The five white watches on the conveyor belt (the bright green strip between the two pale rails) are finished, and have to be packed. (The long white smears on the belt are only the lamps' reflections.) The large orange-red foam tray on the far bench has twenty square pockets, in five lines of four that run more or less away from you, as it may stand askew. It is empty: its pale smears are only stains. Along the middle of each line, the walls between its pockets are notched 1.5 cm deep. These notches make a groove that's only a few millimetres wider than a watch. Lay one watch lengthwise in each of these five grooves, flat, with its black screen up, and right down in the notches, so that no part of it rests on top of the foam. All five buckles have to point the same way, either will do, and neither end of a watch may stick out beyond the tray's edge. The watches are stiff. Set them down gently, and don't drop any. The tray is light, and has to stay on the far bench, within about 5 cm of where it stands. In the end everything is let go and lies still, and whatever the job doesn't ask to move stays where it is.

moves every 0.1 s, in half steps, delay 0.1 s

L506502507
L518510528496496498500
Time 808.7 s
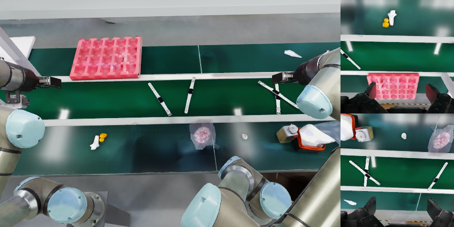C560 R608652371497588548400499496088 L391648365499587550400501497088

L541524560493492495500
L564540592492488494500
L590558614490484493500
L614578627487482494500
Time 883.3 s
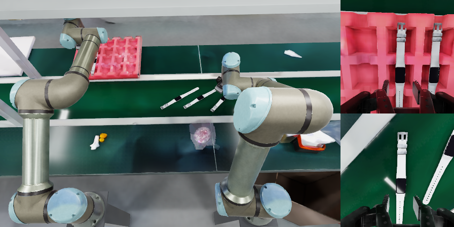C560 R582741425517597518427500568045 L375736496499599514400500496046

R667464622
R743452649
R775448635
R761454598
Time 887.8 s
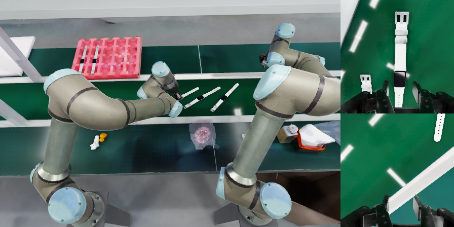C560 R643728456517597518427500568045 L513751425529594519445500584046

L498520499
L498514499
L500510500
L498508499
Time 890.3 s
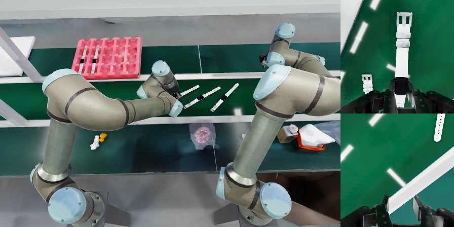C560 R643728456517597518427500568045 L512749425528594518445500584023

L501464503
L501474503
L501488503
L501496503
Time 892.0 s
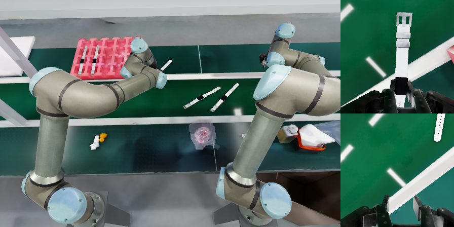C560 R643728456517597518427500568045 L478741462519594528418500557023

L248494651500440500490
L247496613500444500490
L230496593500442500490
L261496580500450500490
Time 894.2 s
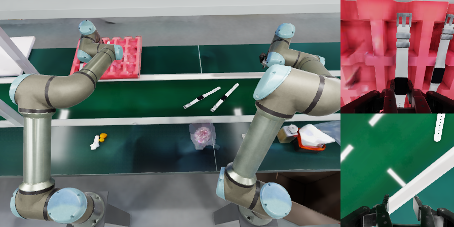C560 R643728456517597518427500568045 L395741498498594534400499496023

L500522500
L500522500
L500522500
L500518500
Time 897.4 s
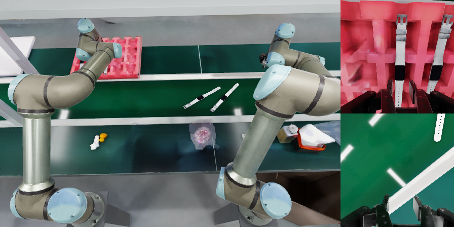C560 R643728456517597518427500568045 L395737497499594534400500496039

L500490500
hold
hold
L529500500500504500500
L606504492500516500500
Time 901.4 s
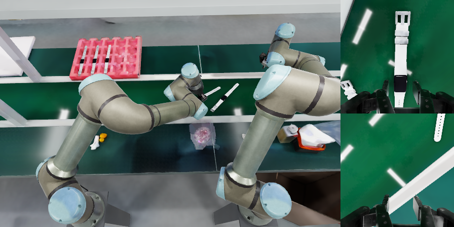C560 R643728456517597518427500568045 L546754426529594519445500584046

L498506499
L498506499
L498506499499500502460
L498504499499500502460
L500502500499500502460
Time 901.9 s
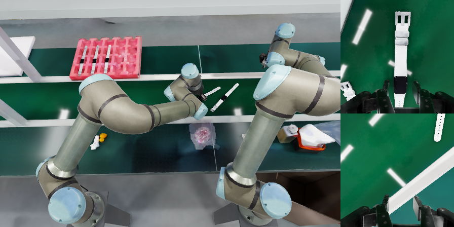C560 R643728456517597518427500568045 L546755426528594519445500584036

L502500501500500500473
L502500501500500500478
L500500500500500500478
L498500499500500500478
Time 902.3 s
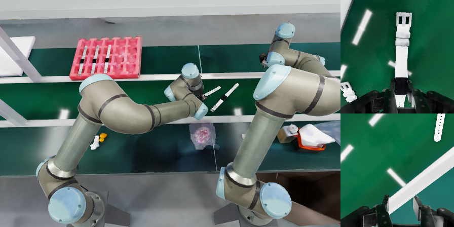C560 R643728456517597518427500568045 L546755426528594519445500584023

L498500499
L500500500
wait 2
L500488500
L500478500
L500466500
L502464501
L502464501
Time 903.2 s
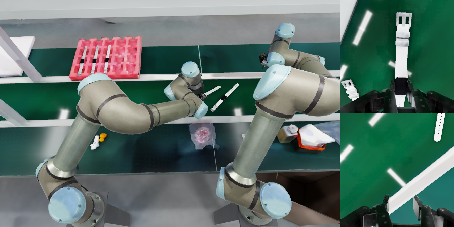C560 R643728456517597518427500568045 L546752426528594519445500584023

L502464501
L502464501
L502464501
L504476502
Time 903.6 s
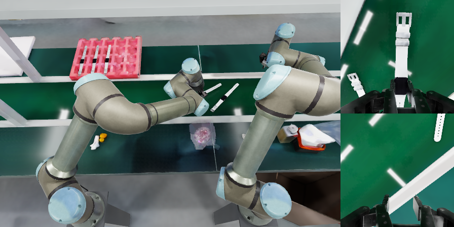C560 R643728456517597518427500568045 L546746426528594519445500584023

L502486501
L502494501
hold
L502496501
L502496501
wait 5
L478498525500494500490
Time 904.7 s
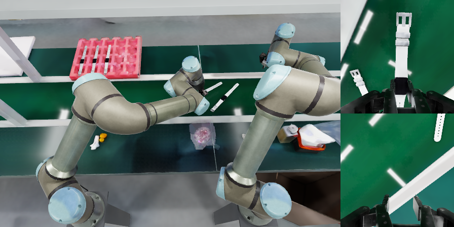C560 R643728456517597518427500568045 L546744426528594519445500584023

L418496591500476500490
L325492679500450500490
L229494743497428501490
L299498667497450501490
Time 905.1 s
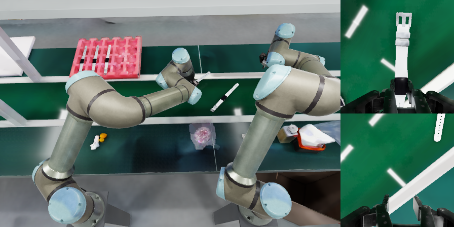C560 R643728456517597518427500568045 L526742447524594524430500571023

L256498666497442501490
L188494673499430502490
L220496650499438502490
L223498612500444500490
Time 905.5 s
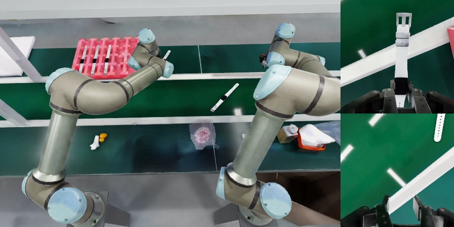C560 R643728456517597518427500568045 L476739481512594531407500536023

L207498589500442500490
L243498577500450500490
L309500540500464500490
L372502522500476500490
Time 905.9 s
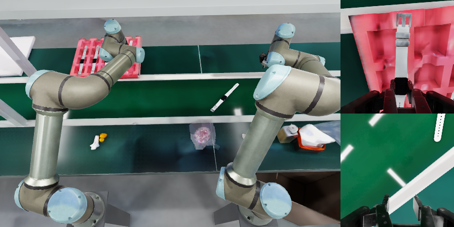C560 R643728456517597518427500568045 L430738496502594534400500506023

L392504518500480500490
L475508502
L498508499
L498508499
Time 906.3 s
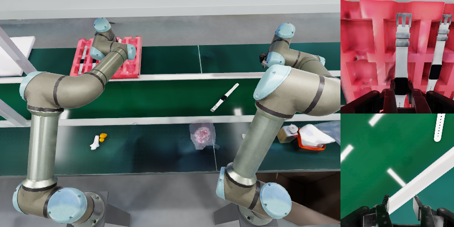C560 R643728456517597518427500568045 L416737498499594535400500496023

L498508499
L498504499
hold
hold
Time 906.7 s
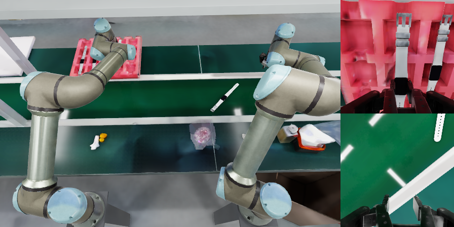C560 R643728456517597518427500568045 L416738498499594534400500496023

hold
L500510500498498499490
L500518500
L500522500
L500522500
L501524498
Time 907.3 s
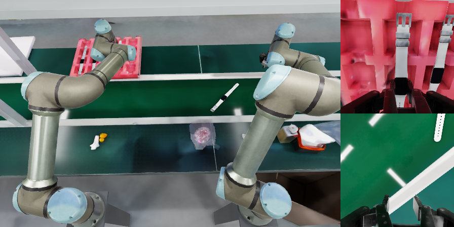C560 R643728456517597518427500568045 L416741499499594534400500496023

L501524498
L501522498
L500524500
L500520500
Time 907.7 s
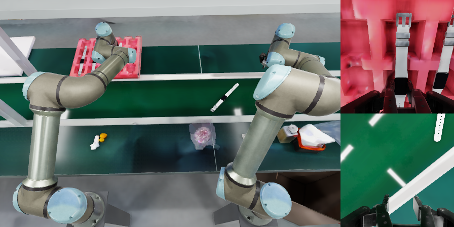C560 R643728456517597518427500568045 L416745498499594534400500495023

L500518500
L501512498
L501510498
L501504498
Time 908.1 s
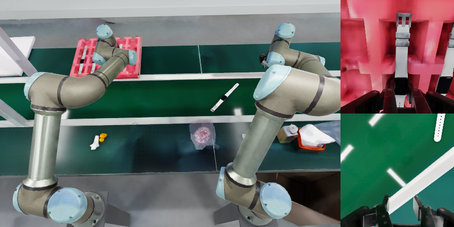C560 R643728456517597518427500568045 L416748498499594534400500495023

L500504500
L500502500500500500514
L500502500500500500509
L500500500500500500509
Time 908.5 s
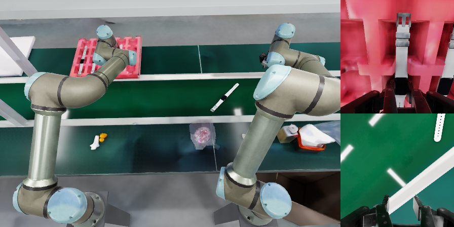C560 R643728456517597518427500568045 L416748498499594534400500495026

hold
hold
hold
hold
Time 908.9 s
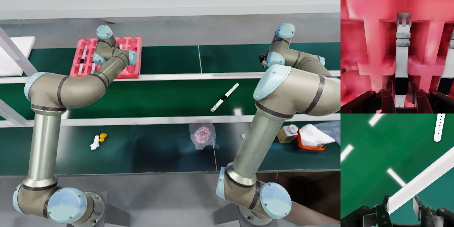C560 R643728456517597518427500568045 L416748498499594533400500495032

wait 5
L500488500
L500478500
L500468500
L501464503
L501464503
L501464503
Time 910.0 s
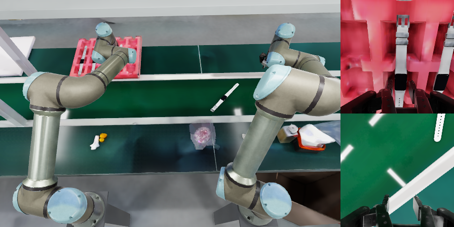C560 R643728456517597518427500568045 L416744498499594533400500495032

L501462503
L500464500
L500464500500500500514
L500464500500500500514
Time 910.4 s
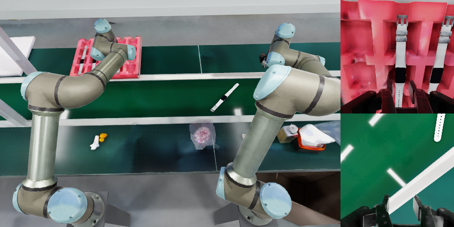C560 R643728456517597518427500568045 L416739498499594533400500495032

L501474503500500500513
L501484503
L501492503
L500496500
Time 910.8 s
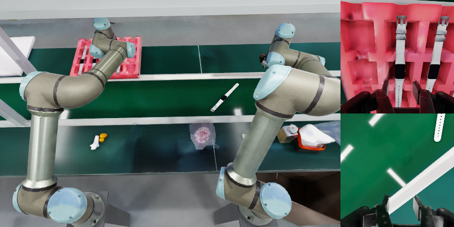C560 R643728456517597518427500568045 L416736498499595533400500495046

L500496500
L500496500
L501496503
hold
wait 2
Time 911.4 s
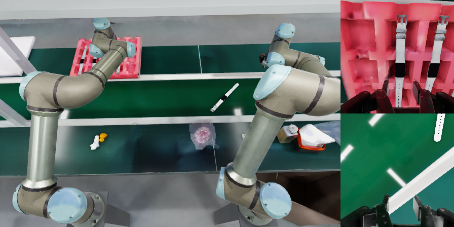C560 R643728456517597518427500568045 L416735499499594533400500495046

hold
L525502498500502500500
L593506493500510500500
L693508485500524500500
L787510465500536500500
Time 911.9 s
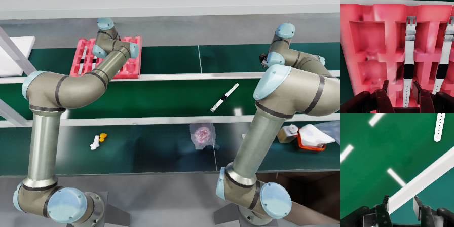C560 R643728456517597518427500568045 L426736498500594533400500499046

L708510469500526500500
L744512444500530500500
L803514408502540501500
L768512417500536500500
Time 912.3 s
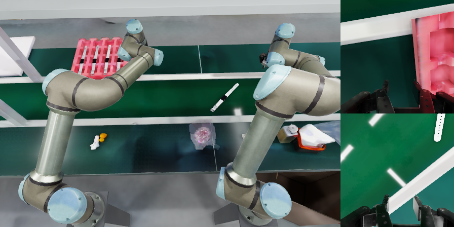C560 R643728456517597518427500568045 L471737490506594533402500519046

L763516389500536500500
L794516348500540500500
L759514363501536498500
L727514353500534500500
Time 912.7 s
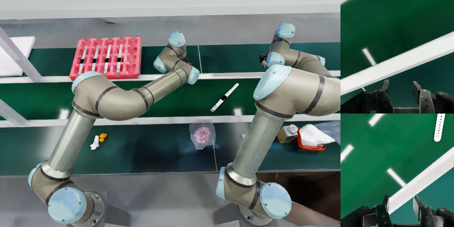C560 R643728456517597518427500568045 L526739466515594530410500544046

L726514329500536500500
L699512347500530500500
L648510368500524500500
L623510379500522500500
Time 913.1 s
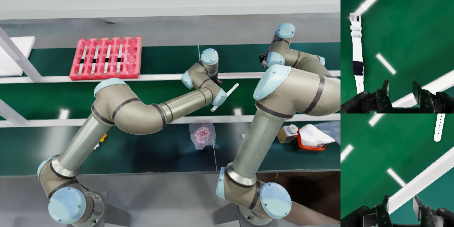C560 R643728456517597518427500568045 L562741440520594527420500560046

L622510377500522500500
L551506448500510500500
L512506488
L501504498
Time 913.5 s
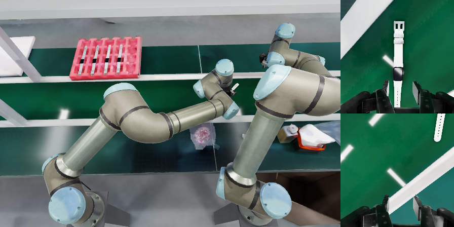C560 R643728456517597518427500568045 L579742424523594525427500568046

hold
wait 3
L507508503
L512516507
L513524510
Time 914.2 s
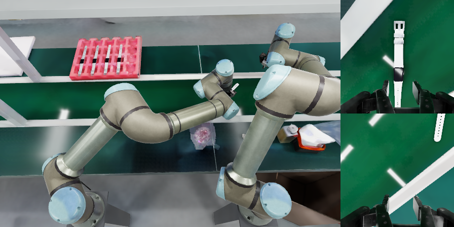C560 R643728456517597518427500568045 L579743424523594525427500568046

L509526509
L506526507
L504526506
L501528503
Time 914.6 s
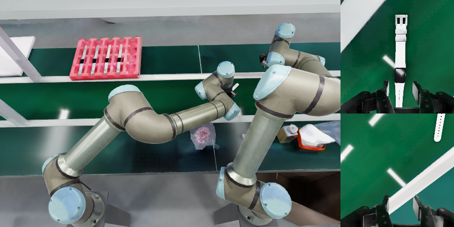C560 R643728456517597518427500568045 L581747425523594525427500568046

L501528503
L499526502
L497526501
L497520501
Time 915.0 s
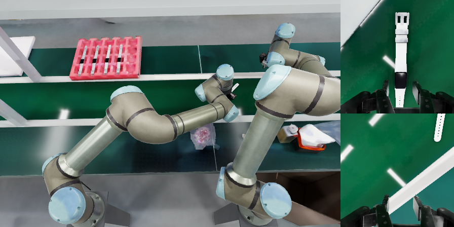C560 R643728456517597518427500568045 L581752426523594525427500568046

L497518501
L499512502
L497510501
L499506502
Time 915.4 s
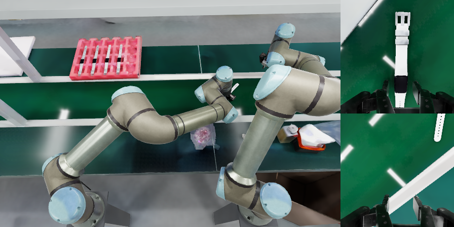C560 R643728456517597518427500568045 L581754425523594525427500568046

L499504502
hold
hold
L497502501500498500460
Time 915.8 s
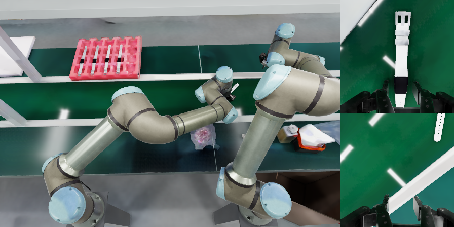C560 R643728456517597518427500568045 L581755426523594525427500568046

L497502501500498500460
L498500499500500500460
L500498500500500500473
L500498500500500500478
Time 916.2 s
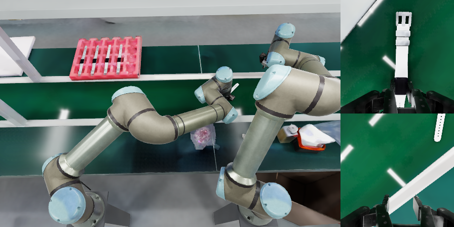C560 R643728456517597518427500568045 L581755426523594525427500568023

L500498500501500498478
L500498500501500498478
hold
hold
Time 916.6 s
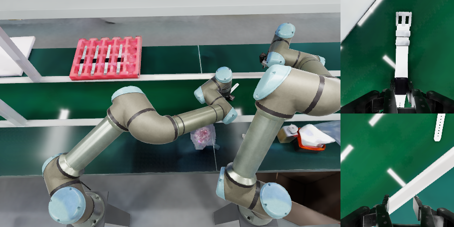C560 R643728456517597518427500568045 L581755426523594525427500568023

hold
hold
L502488501
L500476500
L500470500
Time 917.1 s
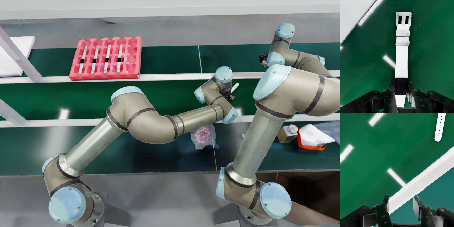C560 R643728456517597518427500568045 L581754426524594525427500568023

L500468500
L500470500
L500468500
L500468500
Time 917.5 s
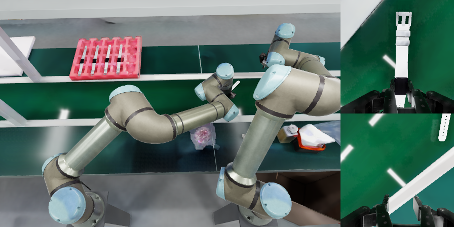C560 R643728456517597518427500568045 L581748426524594525427500568023

L500470500
L500480500
L500492500
hold
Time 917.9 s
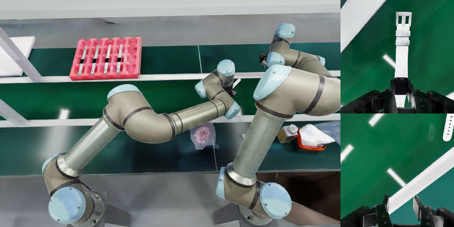C560 R643728456517597518427500568045 L581744426524594525427500568023

hold
L482498521500496500490
L431496572500486500490
L355494641499474502490
L275490698499460502490
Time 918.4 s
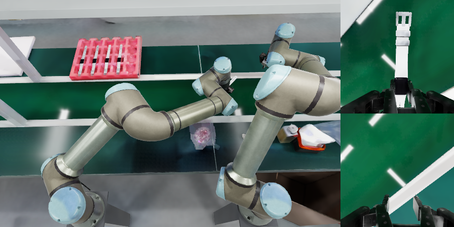C560 R643728456517597518427500568045 L573743434522594526423500564023

L336494640499472502490
L297490649502464501490
L230490667502456501490
L257494644502462501490
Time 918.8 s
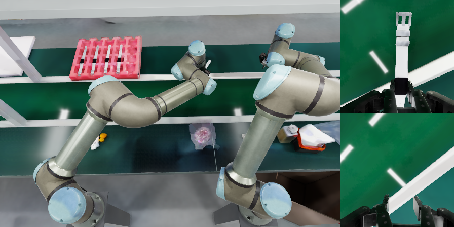C560 R643728456517597518427500568045 L537742463515594530411500546023

L249492623500464500490
L208492616500458500490
L242490600500462500490
L264490569500466500490
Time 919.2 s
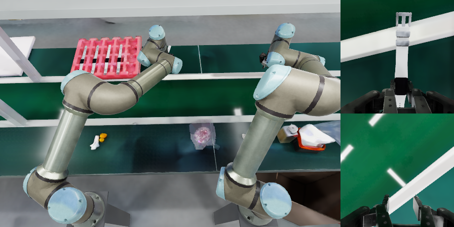C560 R643728456517597518427500568045 L484740489507594534402500520023

L264492553499466502490
L292494546499470502490
L354496523499480502490
L407498513500488500490
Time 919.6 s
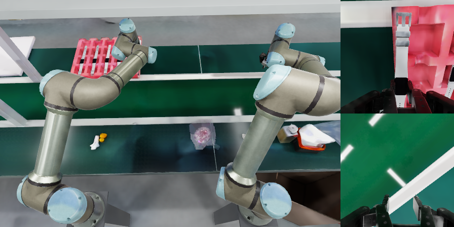C560 R643728456517597518427500568045 L447738498500594534400499501023

L422498509500490500490
L484500502
L500500500
hold
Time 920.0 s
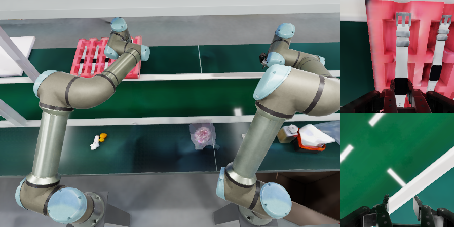C560 R643728456517597518427500568045 L436738499498594534400499496023

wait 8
L501510498
L501518498501500498490
L501524498
L501524498
L498522499
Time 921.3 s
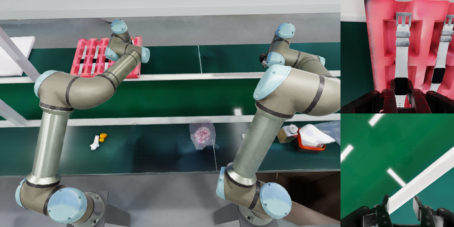C560 R643728456517597518427500568045 L436741499499594534400500497023

L498522499
L500522500
L498524499
L500520500
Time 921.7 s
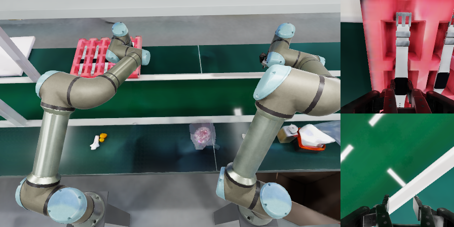C560 R643728456517597518427500568045 L436745499499594534400500496023

L500518500
L500512500
L498508499
L498504499
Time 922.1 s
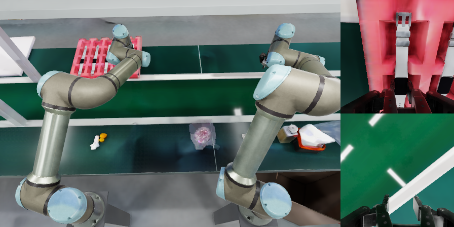C560 R643728456517597518427500568045 L436748499499594534400500496023

L500504500
L500502500501500498514
L499502502501500498509
L498500499501500498509
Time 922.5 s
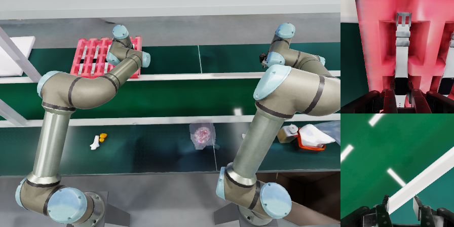C560 R643728456517597518427500568045 L436748499499594534400500496026

hold
hold
L501496503
L501496503
